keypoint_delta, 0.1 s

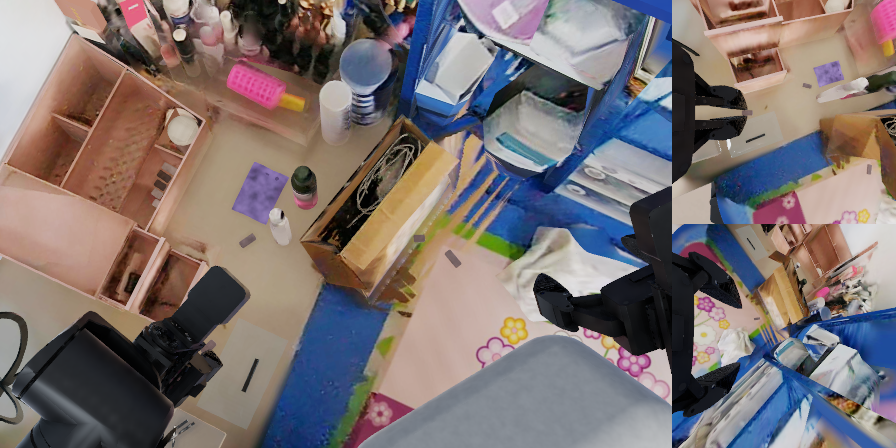R 257 903 172, -24 84 49, 91 2 41, 92. L -164 1082 88, 14 97 18, 72 2 -69, 9. Camera 1138, 0 97 22, 100 0 0

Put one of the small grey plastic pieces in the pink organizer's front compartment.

L507460525491494538500492521
